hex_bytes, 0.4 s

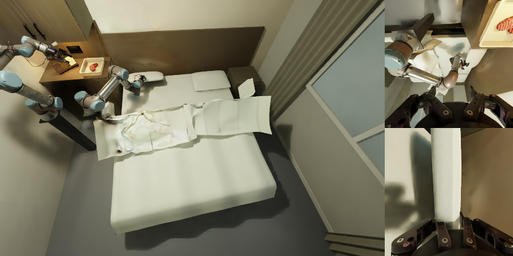R -635 1525 1710, 2 46 89, -6 -88 46, 43. L -1133 963 1315, 78 62 11, -14 1 99, 88. Camera 1695, 4 86 51, 100 -4 0

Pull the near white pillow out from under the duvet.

7E195374994F7FF7D2F44800800800800800800000
